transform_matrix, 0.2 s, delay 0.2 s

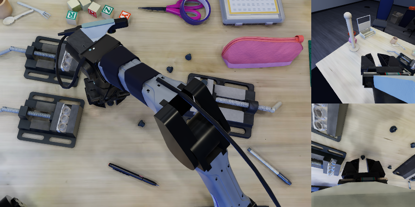R 314 61 18, 1 1 -100, 26 -96 0, 32. L 207 427 208, 72 60 -34, 64 -77 1, 32. Camera 8 -2 859, 33 -7 -94, -1 -100 7
right matrix: 0.964 0.264 0.005 0.314 0.264 -0.964 0.005 0.061 0.006 -0.004 -1.000 0.018; gripper: 0.032
left matrix: 0.258 0.640 0.724 0.207 0.224 -0.768 0.599 0.427 0.940 0.008 -0.342 0.208; gripper: 0.032

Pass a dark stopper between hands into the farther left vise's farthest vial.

right matrix: 0.964 0.267 0.013 0.315 0.267 -0.964 0.015 0.062 0.016 -0.011 -1.000 0.020; gripper: 0.000
left matrix: 0.258 0.642 0.722 0.207 0.225 -0.767 0.601 0.427 0.940 0.008 -0.342 0.207
